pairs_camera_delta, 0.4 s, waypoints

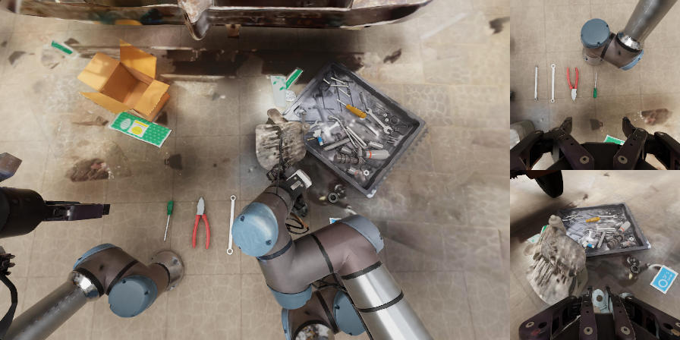R 113 37 577, 38 -21 90, 66 74 -10, 25. L -377 86 414, 2 16 99, -100 -4 3, 87. Camera 814, -2 -16 -99

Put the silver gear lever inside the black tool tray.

R: position x=+139 y=-58 z=-80 rotation rx=+0.0 ry=-1.6 rz=+15.5 grip=-25 | L: position x=+0 y=+0 z=+0 rotation rx=+0.0 ry=+0.0 rz=+0.0 grip=+1
